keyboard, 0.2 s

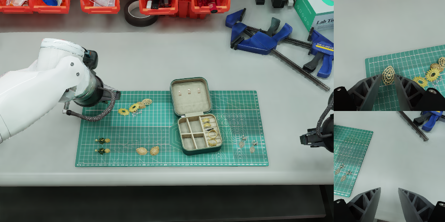R 334 766 463, -9 87 49, 98 0 18, 27. L -169 807 604, 9 88 46, 98 0 -20, 18. Camera 850, 0 82 57, 100 0 0

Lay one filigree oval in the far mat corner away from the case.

L> a6 f7 w2 e2 x4
